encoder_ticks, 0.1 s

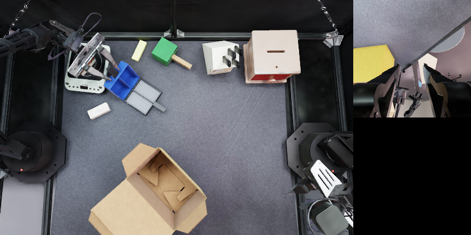R joints 41 -53 44 -5 69 6, -117 -305 234, -29 40 -87, -82 -58 0, 33. L joints 74 25 23 -67 93 141, 247 199 114, -56 -80 -22, 82 -57 -1, 37. Camera -3 -1 857, 14 0 -99, 0 -100 0
2514,1439,2546,1986,2830,2114,33,2895,2332,2312,1290,3104,3654,37

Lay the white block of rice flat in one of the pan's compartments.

2519,1459,2544,1987,2830,2111,34,2940,2271,2288,1309,3150,3592,38
